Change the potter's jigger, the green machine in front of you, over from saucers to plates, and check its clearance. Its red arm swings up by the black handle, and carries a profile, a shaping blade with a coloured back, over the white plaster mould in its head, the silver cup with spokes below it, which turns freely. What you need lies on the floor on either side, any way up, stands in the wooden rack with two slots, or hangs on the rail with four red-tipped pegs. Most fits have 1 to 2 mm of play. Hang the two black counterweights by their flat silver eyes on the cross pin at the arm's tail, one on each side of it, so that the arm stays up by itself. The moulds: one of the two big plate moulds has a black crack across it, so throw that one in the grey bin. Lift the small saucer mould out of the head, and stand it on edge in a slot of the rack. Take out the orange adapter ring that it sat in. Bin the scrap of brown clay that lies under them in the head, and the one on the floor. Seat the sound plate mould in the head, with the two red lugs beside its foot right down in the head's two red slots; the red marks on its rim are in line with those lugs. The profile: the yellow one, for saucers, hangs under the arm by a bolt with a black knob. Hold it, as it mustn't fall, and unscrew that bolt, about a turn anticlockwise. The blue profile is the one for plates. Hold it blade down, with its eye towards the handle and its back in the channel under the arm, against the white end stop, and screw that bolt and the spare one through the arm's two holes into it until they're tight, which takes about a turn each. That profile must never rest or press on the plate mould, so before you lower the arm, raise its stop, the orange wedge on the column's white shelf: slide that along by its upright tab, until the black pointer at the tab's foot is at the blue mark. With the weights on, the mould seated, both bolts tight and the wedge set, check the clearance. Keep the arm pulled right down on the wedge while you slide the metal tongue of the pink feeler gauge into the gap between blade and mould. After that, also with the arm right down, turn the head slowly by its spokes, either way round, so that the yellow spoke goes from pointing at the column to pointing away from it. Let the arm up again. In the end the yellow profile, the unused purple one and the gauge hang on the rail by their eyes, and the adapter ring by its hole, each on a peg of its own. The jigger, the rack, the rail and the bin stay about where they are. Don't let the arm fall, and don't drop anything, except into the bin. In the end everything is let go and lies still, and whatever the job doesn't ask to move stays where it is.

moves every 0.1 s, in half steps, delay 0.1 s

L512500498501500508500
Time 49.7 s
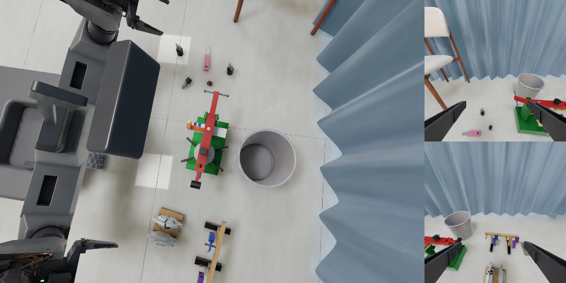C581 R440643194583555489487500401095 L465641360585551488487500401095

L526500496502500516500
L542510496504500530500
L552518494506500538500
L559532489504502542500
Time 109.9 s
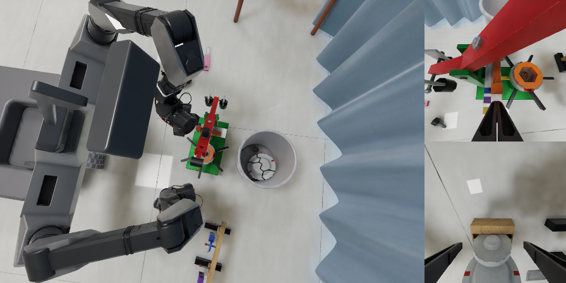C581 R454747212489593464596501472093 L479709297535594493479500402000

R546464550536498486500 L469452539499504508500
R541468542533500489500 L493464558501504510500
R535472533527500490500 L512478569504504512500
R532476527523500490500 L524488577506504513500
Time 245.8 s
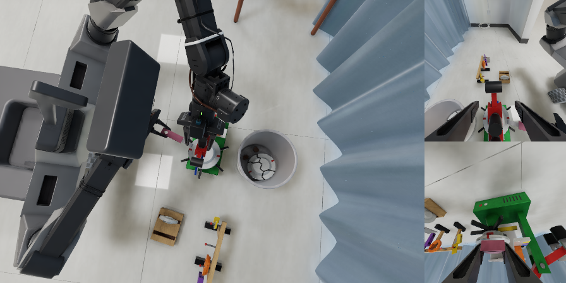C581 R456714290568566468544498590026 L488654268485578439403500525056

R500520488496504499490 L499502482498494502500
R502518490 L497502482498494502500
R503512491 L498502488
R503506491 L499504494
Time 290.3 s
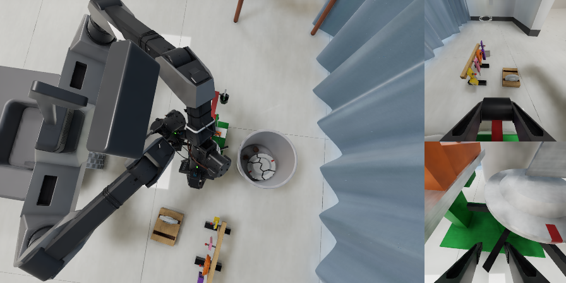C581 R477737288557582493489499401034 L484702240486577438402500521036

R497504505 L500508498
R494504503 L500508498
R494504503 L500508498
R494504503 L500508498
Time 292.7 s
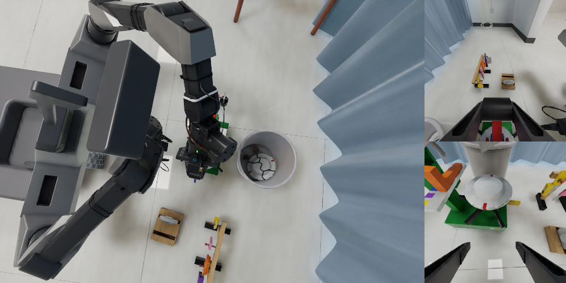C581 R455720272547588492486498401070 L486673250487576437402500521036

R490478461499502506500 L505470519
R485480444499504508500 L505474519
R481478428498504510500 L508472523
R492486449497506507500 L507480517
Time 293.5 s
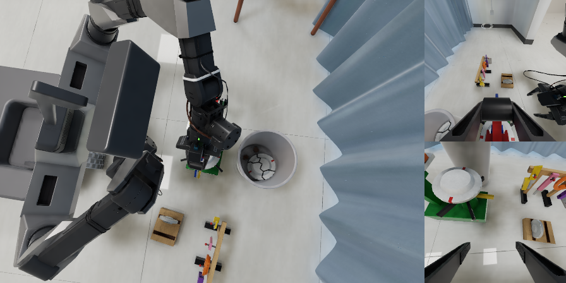C581 R448715252535593487484492402070 L487664256487576437402500521036

R508492448497504507500 L503490508
R509496436496504513500 L501496504
R510496418494506513500 L501498504
R510496444497504507500 L501498504
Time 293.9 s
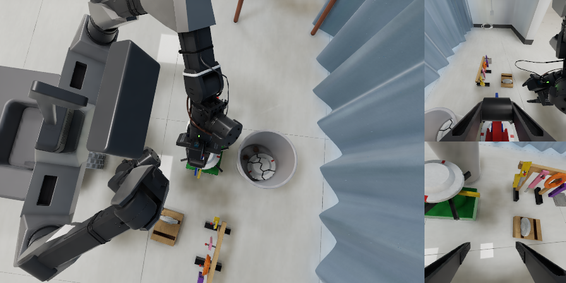C581 R448714241527595484483488402070 L487663257487576437402500521036

R512498446497504507500 L501498504
R515502437496504511500
R518502418494506513500
R514500445497506507500
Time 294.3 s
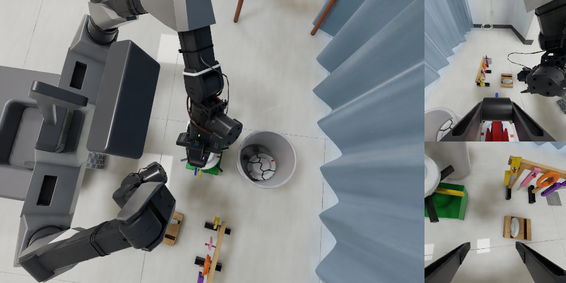C581 R450715230520596481484484403070 L487663257487576437402500521036

R520500444497506505500
R523504438497504509500
R531506423495508509500
R525502450499506504500
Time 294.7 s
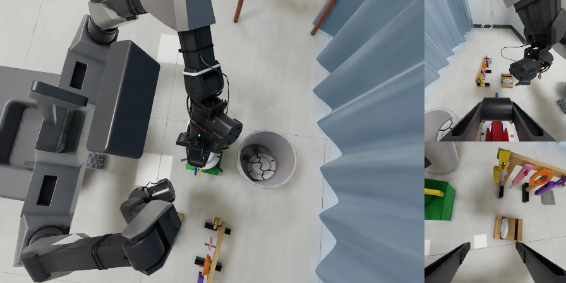C581 R452716219513597479484481403070 L487663257487576437402500521036

R526500456498506502500
R523502454499504504500
R527502449498506502500
R524502458498504502500
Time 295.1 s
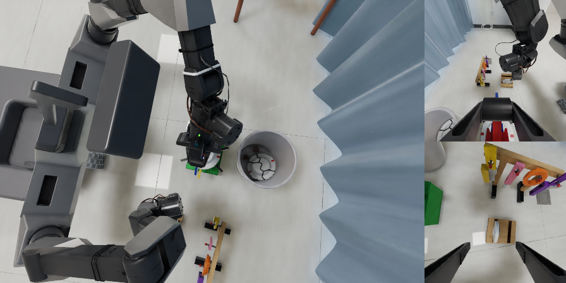C581 R456717210508597477482479404070 L487663257487576437402500521036

R518500469
R516500475498504500500
R513500478
R513500482500502502500
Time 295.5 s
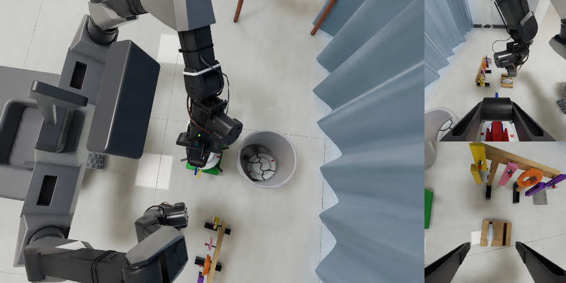C581 R458718205506597476481477405070 L487663257487576437402500521036

R511498482
R513498482500502500500
R511498482
R510498484500502500500
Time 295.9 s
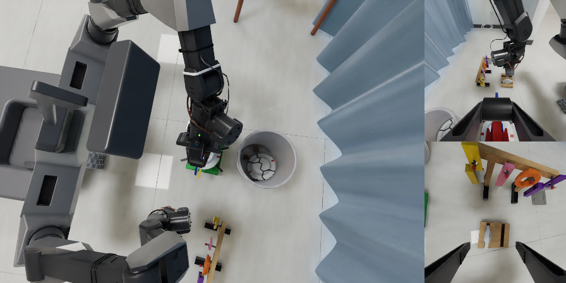C581 R459718202504597476480477405070 L487663257487576437402500521036

R507498491
R507498495
R506496497
R504496497
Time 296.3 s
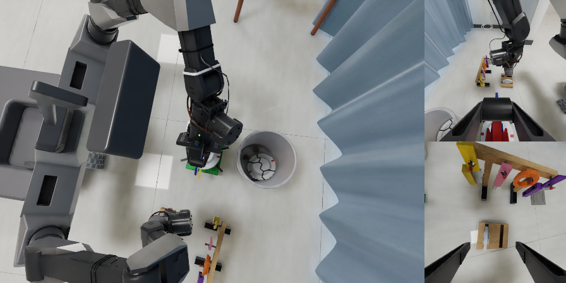C581 R460719200503597475480476405070 L487663257486576437402500521036

R504496497
R504498497
hold
hold
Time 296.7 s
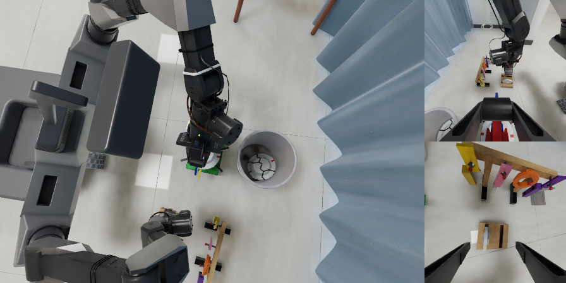C581 R460718200504597475480477405070 L487663257486576437402500521036

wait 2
L500502500500502500523
L500500500500502500523
L500502500502500500519
hold
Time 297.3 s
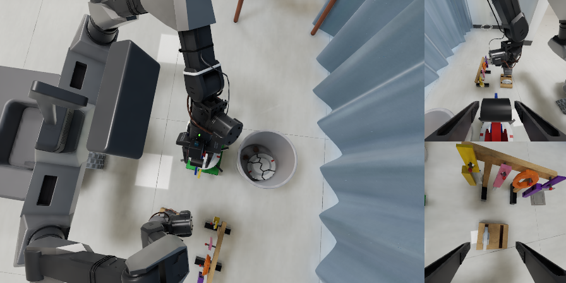C581 R460718200504597476480477405070 L487662257486576436402500522057

hold
hold
hold
hold
hold
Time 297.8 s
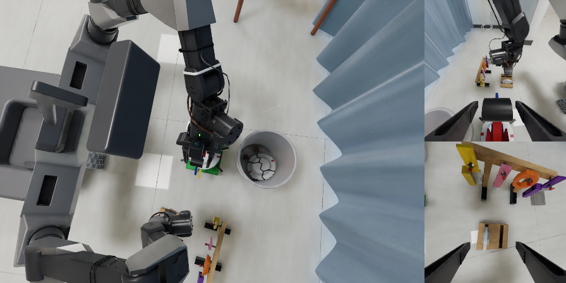C581 R460718200504597476480477405070 L487662257486576437402500521058

L503482518
L505462534
L512454553501498496512
L514456567505498491512
L508472553507498493506
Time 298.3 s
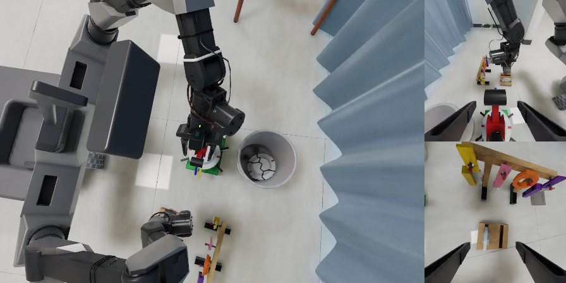C581 R460718200504597476480477405070 L488657266487578439402501521069

L506490554509496495500
L502510566515496492500
L500522577519496491500
L501508546509498495500
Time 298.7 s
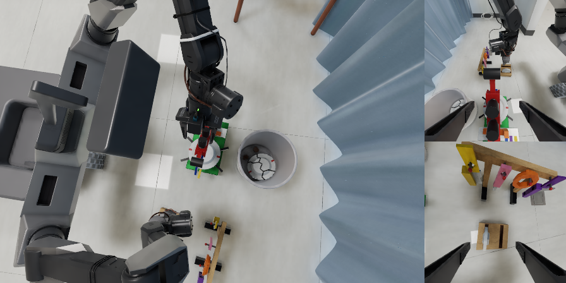C581 R460718200504597476480477405070 L488658278492585448402503520070

L501510544509496495500
L499520559515496494500
L497528573519498493500
L499516547512498496500
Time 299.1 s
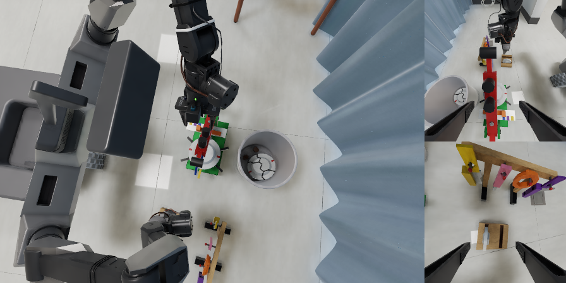C581 R460718200504597476480477405070 L488662287496589455402505518070

L499516545510496497500
L498522557513496494500
L495530572517496495500
L495518547510498497500
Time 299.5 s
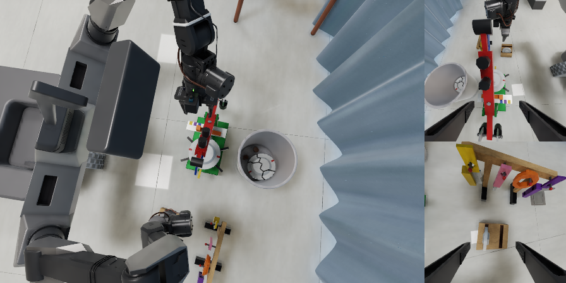C581 R460718200504597476480477405070 L487667298499593464402506517070

L497518547509498495500
L497524557513498494500
L492530570517496495500
L495518545510496497500
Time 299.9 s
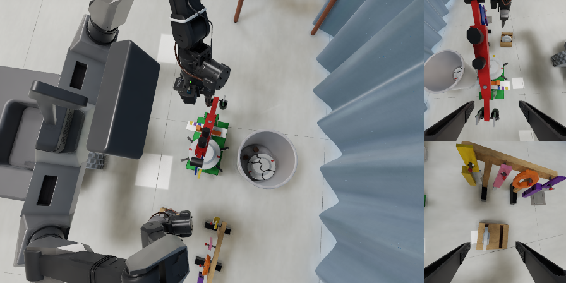C581 R460718200504597476480477405070 L486672308502596473402507516070

L495518545510498497500
L495526557513498494500
L490534570517496493500
L493520546510496497500
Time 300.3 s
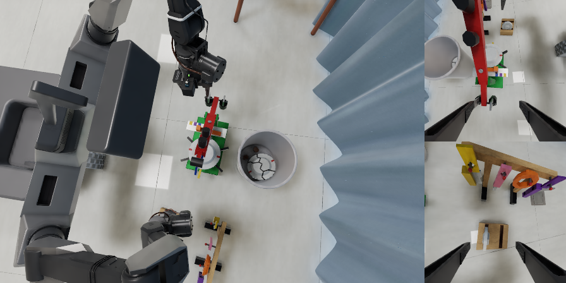C581 R460718200504597476480477405070 L485677319506598481402509515070

L492520544510496499500
L494528555512496496500
L486536569516496496500
L487524548512498498500
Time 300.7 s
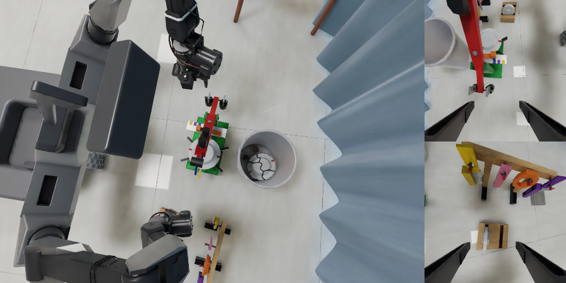C581 R460718200504597476480477405070 L484682329509599489401510513070

L488522542512496498500
L494524543512496496500
L487524546512498500500
L490520540510498500500
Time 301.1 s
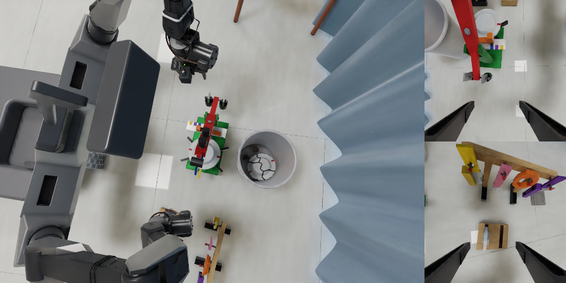C581 R460718200504597476480477405070 L482686337511599497401511512070

L494516529506498499500
L493514523506498499500
L493512519
L494510517504498501500
